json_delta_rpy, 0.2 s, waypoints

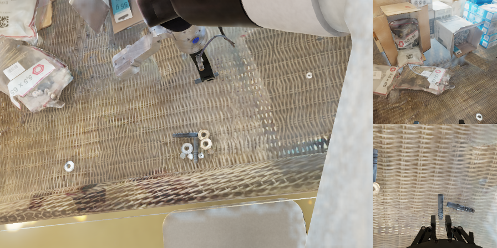R 427 -87 38, 0 2 -100, 98 18 0, 16. L 261 436 222, 75 -32 -58, -40 -92 0, 69. Camera 113 -215 711, 29 25 -92, -7 -96 -28

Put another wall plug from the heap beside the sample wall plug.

{"right": {"position": {"x": -10.8, "y": 25.5, "z": 1.9}, "rotation": {"roll": 2.0, "pitch": -0.4, "yaw": -2.0}, "grip": 0.22}}
